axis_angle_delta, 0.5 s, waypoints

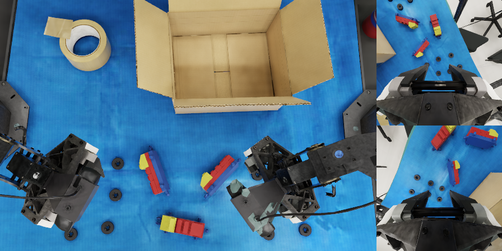R -133 -149 125, -11 18 -98, 82 57 1, 56. L -150 181 149, -21 -41 -89, -89 46 0, 56. Camera -162 14 789, 21 -2 -98, 2 -100 2

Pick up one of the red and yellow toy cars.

right position: 4.6 6.8 -5.0; rotation: -0.87 -0.03 0.50 30.9
left rotation: 0.92 0.14 0.37 0.1
